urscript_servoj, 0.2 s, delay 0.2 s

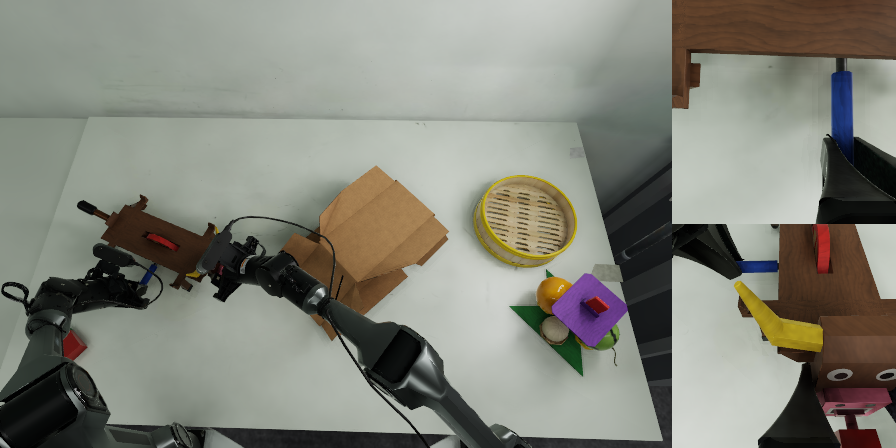R joints 53 142 -123 22 31 -29, 358 250 89, 28 69 -67, 92 -38 -1, 48. L joints 38 97 -55 -32 44 80, 314 435 56, 37 -16 -92, -36 -93 2, 13. Camera 62 -21 943, 42 2 -91, 2 -100 -2
servoj([0.9234, 2.4741, -2.1476, 0.3900, 0.5448, -0.4976]) # right
rq_move(132) # right
servoj([0.6575, 1.6942, -0.9616, -0.5655, 0.7740, 1.3961]) # left
rq_move(221) # left

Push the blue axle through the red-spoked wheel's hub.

servoj([0.9474, 2.4771, -2.1634, 0.3770, 0.5536, -0.4933]) # right
rq_move(243) # right
servoj([0.6070, 1.7341, -1.0018, -0.5805, 0.7312, 1.3475]) # left
rq_move(255) # left
